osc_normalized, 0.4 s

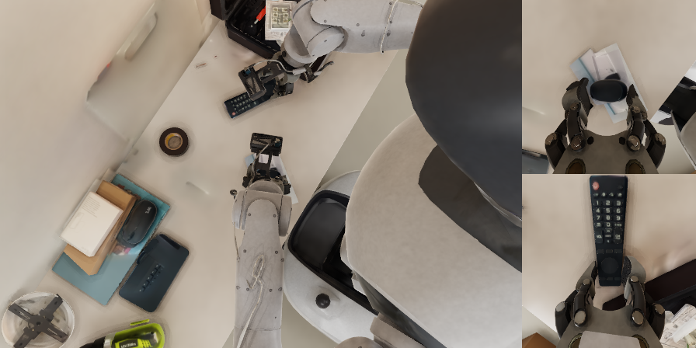R 381 -178 14, 23 36 -91, 85 -53 0, 44. L 264 17 16, 17 -39 -91, -92 -39 0, 62. Camera 202 155 954, 9 -14 -99, -85 -52 0

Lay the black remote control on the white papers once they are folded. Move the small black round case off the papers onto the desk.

[0.003, 0.005, -0.001, -0.003, -0.001, -0.002, 1.00, 0.005, -0.001, 0.002, -0.001, -0.004, 0.000, 0.65]
